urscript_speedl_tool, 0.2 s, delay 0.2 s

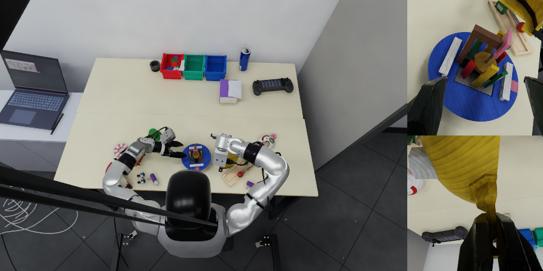R 74 879 430, 13 89 44, -96 0 28, 6. L -110 939 425, 86 50 9, 31 -37 -88, 64. Camera 1058, -2 88 47, 100 2 0

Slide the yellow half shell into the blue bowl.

speedl(in_tool([0.021, 0.074, -0.006, -0.10, 0.01, -0.26]), a=5) # right
rq_move(255) # right
speedl(in_tool([0.000, 0.000, 0.000, 0.00, 0.00, 0.00]), a=5) # left
rq_move(58) # left
